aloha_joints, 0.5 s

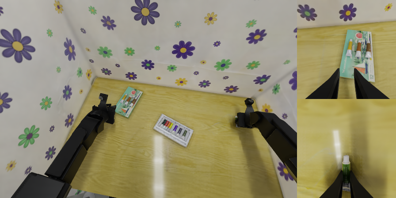R joints -4 36 12 -62 -40 0 47, 471 -456 13, 30 -4 -95, -14 -99 0, 11. L joints -4 -19 -15 86 16 -3 -22, 520 203 93, 79 -23 -58, -29 -96 -1, 25. Torso joints 0. Base. Camera 214 28 678, 51 -1 -86, 0 -100 1
[-0.077, -0.324, -0.256, 1.502, 0.276, -0.061, -0.390, 0.25, -0.073, 0.620, 0.208, -1.088, -0.703, -0.003, 0.827, 0.11, 0.000, 0.000, 0.000, 0.000]

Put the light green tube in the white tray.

[-0.077, -0.324, -0.256, 1.502, 0.276, -0.061, -0.390, 0.25, -0.005, 0.597, 0.185, -1.352, -0.669, -0.247, 0.983, 0.00, 0.000, 0.000, 0.000, 0.000]
